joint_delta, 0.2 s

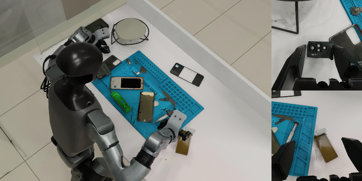R joints 1 -62 -35 -31 73 65 4, 270 -256 145, 73 19 -66, 24 -97 0, 79. L joints -31 54 7 22 -6 44 -55, 324 317 35, 57 -25 -79, -40 -91 0, 44. Camera -201 -585 1284, 33 42 -85, 79 -62 0

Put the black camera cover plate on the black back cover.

R500500500500500500500501 L542485481338488565498486
